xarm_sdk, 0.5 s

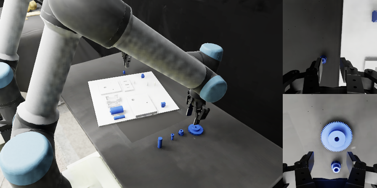R 589 -283 72, -10 3 -99, -31 -95 0, 50. L 628 273 73, 0 0 -100, -28 -96 0, 28. Camera 19 -702 660, 49 66 -57, 81 -59 0
right.set_servo_cartesian([588.9, -282.9, 71.8, 179.7, 5.8, -18.2])
right.set_gripper_position(499)
left.set_servo_cartesian([628.1, 272.5, 72.8, -179.9, 0.2, -16.2])
left.set_gripper_position(282)

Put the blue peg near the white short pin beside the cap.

right.set_servo_cartesian([588.8, -282.9, 71.7, 179.7, 5.9, -18.2])
right.set_gripper_position(501)
left.set_servo_cartesian([641.3, 248.7, 72.2, -179.9, -0.1, -15.7])
left.set_gripper_position(283)
